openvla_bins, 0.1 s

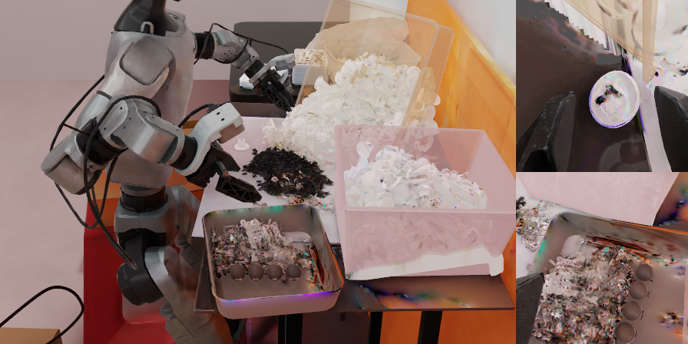R -20 13 1073, 74 35 57, 36 50 -79, 82. L 74 -155 1703, 68 73 8, -26 34 -91, 43. Camera 698, 0 -88 -48

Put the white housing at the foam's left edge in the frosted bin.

128 128 128 128 128 128 255 128 129 128 128 128 129 136
